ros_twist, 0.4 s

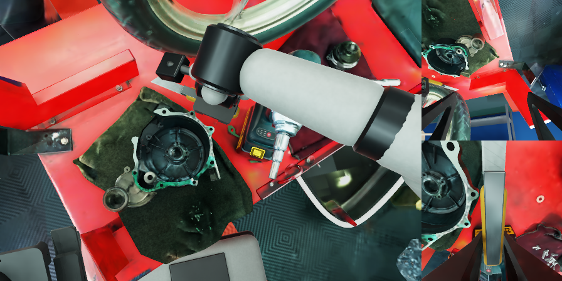R 499 -74 124, 6 -6 -100, 83 -55 8, 24. L 305 192 304, 32 1 -95, -1 100 1, 89. Camera 309 32 651, 22 -14 -96, -20 -98 10

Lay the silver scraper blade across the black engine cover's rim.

right_twist: {linear: {x: -0.088, y: 0.064, z: -0.015}, angular: {x: -0.06, y: 0.02, z: 0.44}}
right_gripper: {position: 0.014}
left_twist: {linear: {x: 0.000, y: 0.000, z: 0.000}, angular: {x: 0.00, y: 0.00, z: 0.00}}
left_gripper: {position: 0.089}
